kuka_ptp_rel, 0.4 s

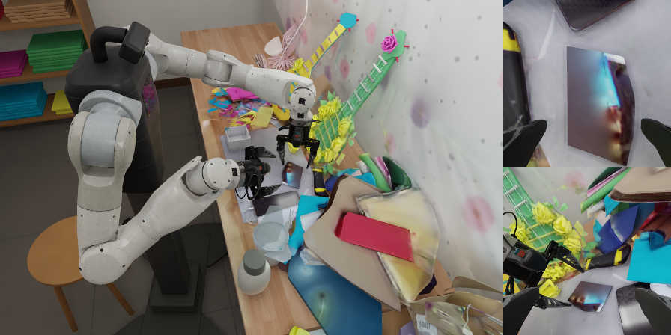R joints -103 -63 82 -139 85 40 -41, 392 -76 190, 74 50 -46, 13 -77 -62, 82. L joints 28 -65 -26 -62 13 13 -84, 495 99 45, -8 -25 -97, -95 30 0, 82. Camera 288 -803 945, 4 70 -71, 100 -6 0

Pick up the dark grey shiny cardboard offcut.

R: PTP_REL {A1 0.01, A2 0.08, A3 -0.05, A4 0.00, A5 0.06, A6 -0.08, A7 -0.01}
L: PTP_REL {A1 -2.19, A2 1.50, A3 5.40, A4 -0.07, A5 -4.79, A6 -0.01, A7 2.92}
